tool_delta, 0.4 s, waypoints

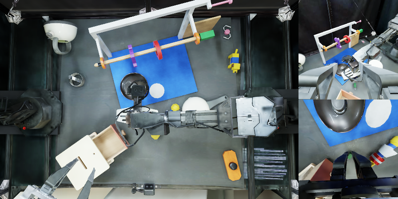R -53 832 -16, -4 100 8, 100 5 -3, 10. L -158 476 -131, 47 34 82, 87 -1 -50, 40. Camera 870, -1 100 6, 100 1 0

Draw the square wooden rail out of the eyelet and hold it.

R509496505501521475490 L500500500500500500499
